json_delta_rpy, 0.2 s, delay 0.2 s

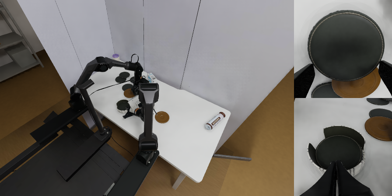R 184 11 48, 13 86 -49, 99 -15 0, 0. L 383 73 43, -4 5 -100, -97 -23 3, 97. Camera -265 -489 890, 54 39 -74, 59 -81 0

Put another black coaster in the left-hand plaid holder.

{"left": {"position": {"x": -17.6, "y": 16.5, "z": 7.6}, "rotation": {"roll": 0.8, "pitch": -0.1, "yaw": -8.3}, "grip": 0.80}}
